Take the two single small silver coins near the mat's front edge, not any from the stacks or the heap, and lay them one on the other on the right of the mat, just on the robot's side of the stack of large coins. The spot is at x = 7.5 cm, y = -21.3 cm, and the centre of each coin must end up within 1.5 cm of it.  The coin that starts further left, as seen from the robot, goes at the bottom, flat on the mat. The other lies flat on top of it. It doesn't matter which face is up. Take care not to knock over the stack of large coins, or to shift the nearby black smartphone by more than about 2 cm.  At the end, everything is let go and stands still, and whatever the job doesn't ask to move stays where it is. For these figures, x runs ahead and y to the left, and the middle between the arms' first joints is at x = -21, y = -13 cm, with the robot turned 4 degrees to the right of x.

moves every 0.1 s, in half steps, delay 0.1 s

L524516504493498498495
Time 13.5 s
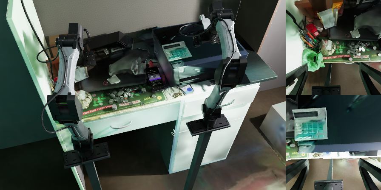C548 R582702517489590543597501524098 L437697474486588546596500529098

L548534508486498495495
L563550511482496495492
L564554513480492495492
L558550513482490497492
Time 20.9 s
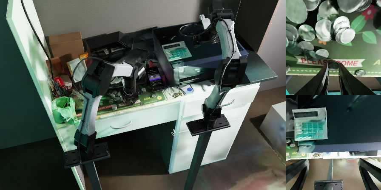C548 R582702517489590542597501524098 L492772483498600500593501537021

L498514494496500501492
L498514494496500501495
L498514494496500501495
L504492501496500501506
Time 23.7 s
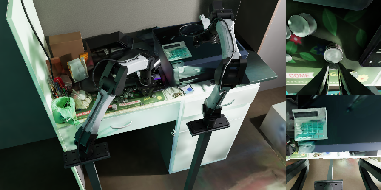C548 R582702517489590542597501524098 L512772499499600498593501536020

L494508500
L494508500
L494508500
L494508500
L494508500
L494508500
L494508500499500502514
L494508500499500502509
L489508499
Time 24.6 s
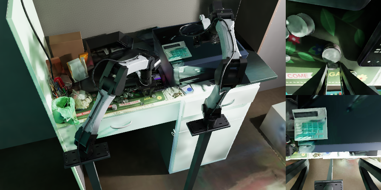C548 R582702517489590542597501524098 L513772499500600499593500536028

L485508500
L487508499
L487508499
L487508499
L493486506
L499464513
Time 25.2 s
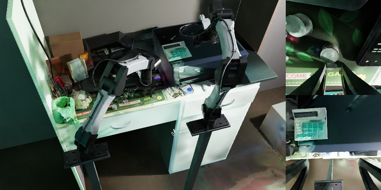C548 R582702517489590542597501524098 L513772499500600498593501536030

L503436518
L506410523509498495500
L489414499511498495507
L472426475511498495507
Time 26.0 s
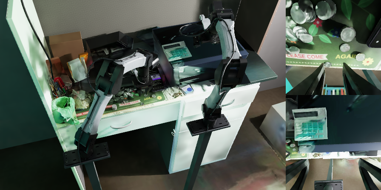C548 R582702517489590542597501524098 L507764491497600494593505536036

L489486468509500495500
L510498483511500495500
L513498486507500496500
L512496490507498496500
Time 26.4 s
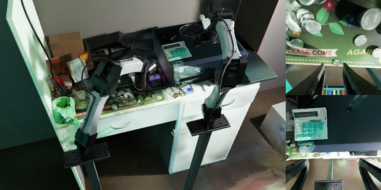C548 R582702517489590542597501524098 L504769483496600494593505535036

L512494499509498495500
L510494499507498496500
L508494500507500496500
L505494505508500498500
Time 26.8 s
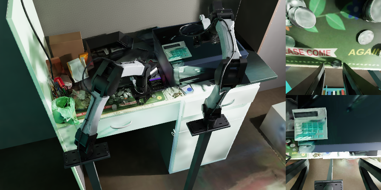C548 R582702517489590542597501524098 L506772483497600495593504536036

L503494503506500498500
L503496503
L503500503
L501506504
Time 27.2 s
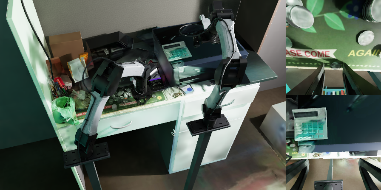C548 R582702517489590542597501524098 L506772483498600496593503536036

L501510502
L500510500
L498508501
L498508501
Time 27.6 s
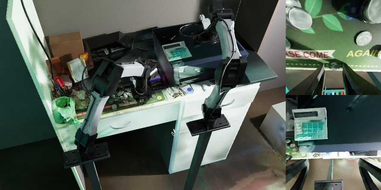C548 R582702517489590542597501524098 L506772483499600497593502536036

L498508501
L498508501
L498508501
L498508501
L498508501
L498508501502500501495
L498508501502500501495
L498508499501500502492
L496508499501500502492
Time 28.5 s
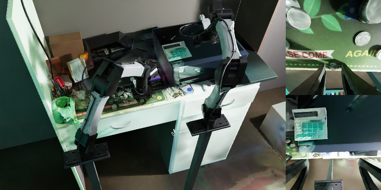C548 R582702517489590542597501524098 L506772483499600498593501536029

L498508499501500502492
L497508497501500502492
L497508497501500502492
L497508497499500502492
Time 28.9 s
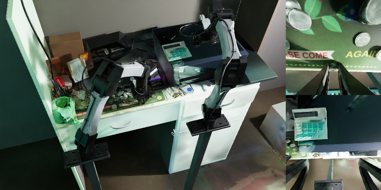C548 R582702517489590542597501524098 L506772483499600498593502537020

L497508497499500502493
L497508497501500502495
L497508497501500502506
L503486503
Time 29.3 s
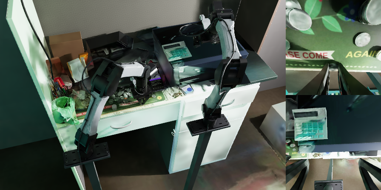C548 R582702517489590542597501524098 L506772483499600498593502537019

L511464509
L512434513
L518408520505502496500
L516410550509502493500
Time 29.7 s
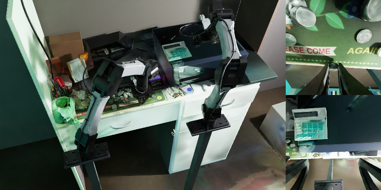C548 R582702517489590542597501524098 L506767482495600494593507536019

L515420577510500493500
L512446573510502493500
L501478579507502496500
L496492584505502496500
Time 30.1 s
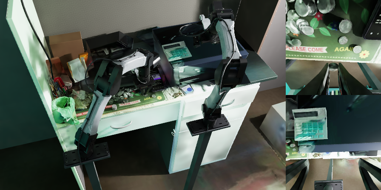C548 R582702517489590542597501524098 L509759491497600496593504537019

L499494579505502496500
L503510549505502496500
L513520523507504496500
L513514511507504496500
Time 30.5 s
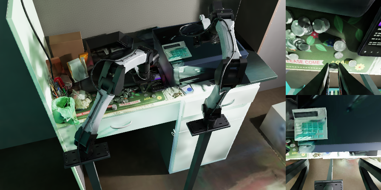C548 R582702517489590542597501524098 L509763499498600496593504537019

L506520498
L507520494
L509518493
L507514496
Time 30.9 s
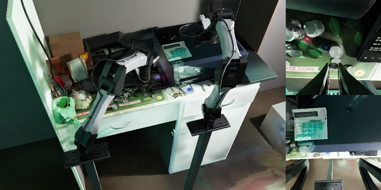C548 R582702517489590542597501524098 L510768500498600497593502537019

L503512497
L502510499
L500510500
L501508502
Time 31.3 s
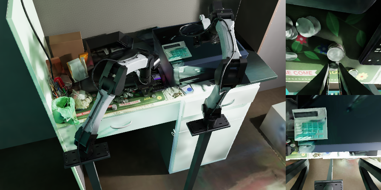C548 R582702517489590542597501524098 L511771499499600498593502536019

L501510502
L499512502
L498508501
L498508501
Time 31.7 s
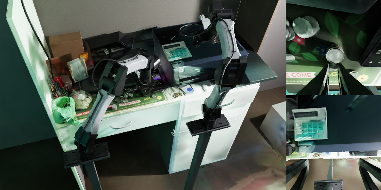C548 R582702517489590542597501524098 L511772499499600498593502536019

L498508501
L498508501
L498508501
L498508501
L498508501
L498508501
L504496505
L507484510
L513474517500500500514
L517466522504500499513
L516438519505500496519
L514414513507500496512
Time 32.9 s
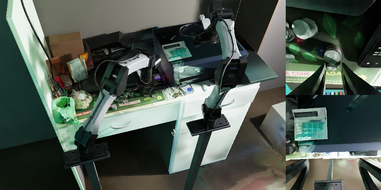C548 R582702517489590542597501524098 L512770500497600495593505536035

L521396494509500493522
L527394476510500493517
L523418477509500493508
L519424495512500490500
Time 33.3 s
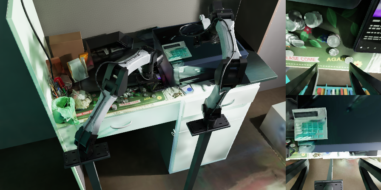C548 R582702517489590542597501524098 L514762495494599492593508535059

L511428511516498489500
L506432515516498489500
L506434513514498490500
L506436513514498490500
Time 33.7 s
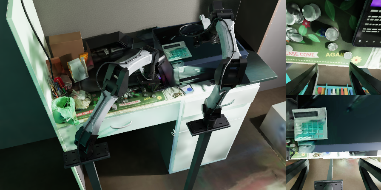C548 R582702517489590542597501524098 L514761495494600492593508535060

L506436513514498490500
L506436515514498490500
L506436515514500490500
L506436515514500490500
L506440513514500490500
L506440513514498490500
L505440511514498490500
L505440511514498490500
L505440511514500490500
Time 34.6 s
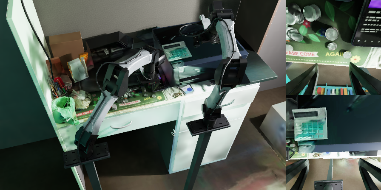C548 R582702517489590542597501524098 L514760495495600493593508536060

L503444510512500492500
L503446510512500492500
L505446511512500492500
L505446511512500492500
L505446511512500492500
L505446511512500490500
L505446511512500492500
L505446511512500492500
L505446511512500490500
L505446511512500492500
L505446511512500492500
L505446511512500492500
L505446511512500492500
L505446511512500492500
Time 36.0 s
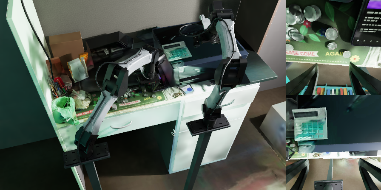C548 R582702517489590542597501524098 L514760495495600493593507536060

L505450511512500492500
L503460510509500493500
L500480506505500496500
L497496503
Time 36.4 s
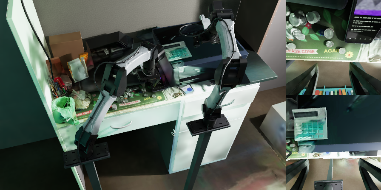C548 R582702517489590542597501524098 L515753496499600498593502536060

hold
hold
hold
hold
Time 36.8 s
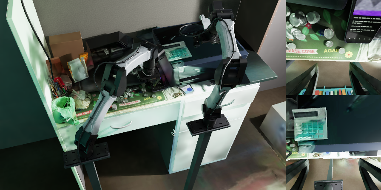C548 R582702517489590542597501524098 L515753496499600498593502536060

done
